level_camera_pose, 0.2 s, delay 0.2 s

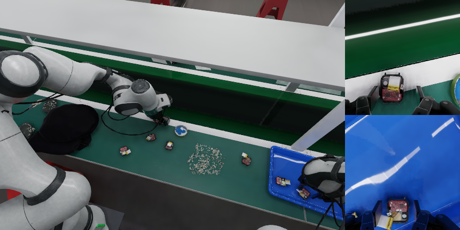R 580 846 203, 0 100 0, 65 0 -76, 55. L -67 859 569, 17 97 18, 88 -6 -48, 65. Camera 869, 0 81 58, 100 0 0
R645711301500600500565500424055 L483715392517597518588494452065

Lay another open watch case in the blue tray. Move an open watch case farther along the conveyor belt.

R645711301500600500565500424056 L482705395517597519588494453079
